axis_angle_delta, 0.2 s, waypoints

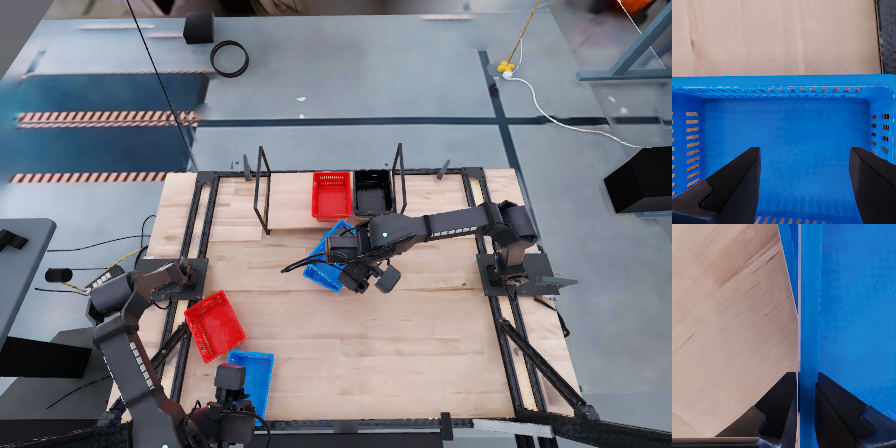R 3 -38 143, 14 17 -98, 62 76 21, 5. L -312 228 118, 17 -30 -94, -97 11 -21, 34. Camera -258 14 916, 44 0 -90, -1 -100 -1

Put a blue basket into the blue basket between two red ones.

right position: 0.6 0.7 0.0; rotation: 0.04 0.00 1.00 4.8; gripper: 0.0
left position: -1.7 1.2 -0.5; rotation: 0.98 0.20 -0.07 0.9; gripper: 3.4
